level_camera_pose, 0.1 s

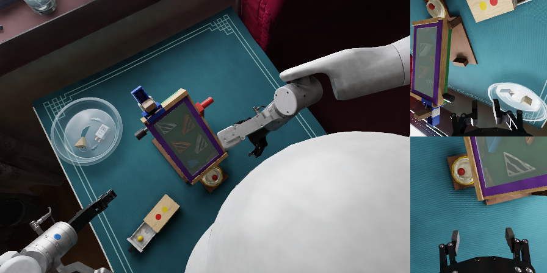R 114 772 196, -30 94 -14, -50 -3 86, 70. L -243 705 35, 27 78 56, -78 52 -35, 24. Camera 916, 0 97 26, 100 0 0
R528693299470594486450497586070 L439676259527578556422552465024

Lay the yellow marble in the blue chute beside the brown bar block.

R528693299470594486450497587071 L438679255528579555432556453023
